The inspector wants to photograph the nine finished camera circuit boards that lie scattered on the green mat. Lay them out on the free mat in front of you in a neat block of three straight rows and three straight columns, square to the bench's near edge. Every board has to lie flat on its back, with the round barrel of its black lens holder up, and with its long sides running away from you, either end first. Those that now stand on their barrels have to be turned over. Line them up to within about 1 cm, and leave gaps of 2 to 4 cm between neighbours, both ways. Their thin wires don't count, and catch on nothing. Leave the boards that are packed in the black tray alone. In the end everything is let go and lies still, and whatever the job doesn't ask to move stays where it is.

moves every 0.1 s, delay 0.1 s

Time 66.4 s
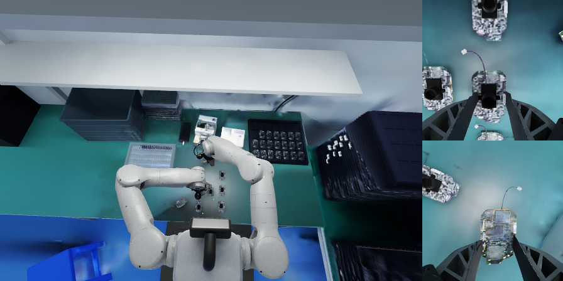C563 R493790360483598509465486593036e548679307 L484796313500600500400500503036e415695301

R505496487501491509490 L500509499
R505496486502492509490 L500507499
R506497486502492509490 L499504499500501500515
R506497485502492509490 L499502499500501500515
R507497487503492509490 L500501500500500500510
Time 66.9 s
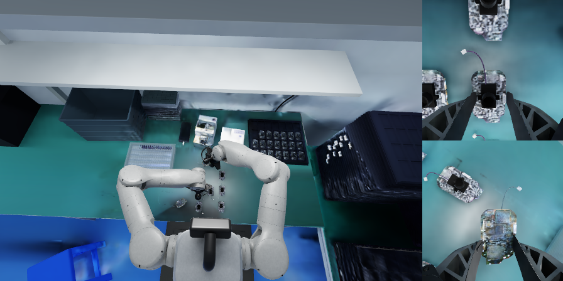C563 R496788354465593508454475586036e562676305 L484800313500600500400500503044e416696301

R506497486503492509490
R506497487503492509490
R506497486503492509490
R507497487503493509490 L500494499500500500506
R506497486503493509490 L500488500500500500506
